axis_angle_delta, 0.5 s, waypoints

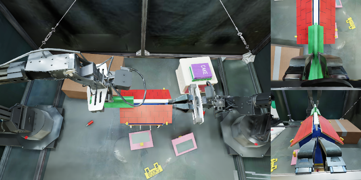R 66 -110 196, -4 100 0, 100 4 0, 0. L 58 109 256, 1 -30 -95, -100 -4 0, 7. Camera -154 8 792, 42 3 -91, 3 -100 -1

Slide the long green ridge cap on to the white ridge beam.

right position: 0.0 0.0 0.0; rotation: -0.69 0.71 0.14 0.1
left position: 0.0 -1.6 -0.1; rotation: -0.82 0.30 0.49 0.3; gripper: 0.0
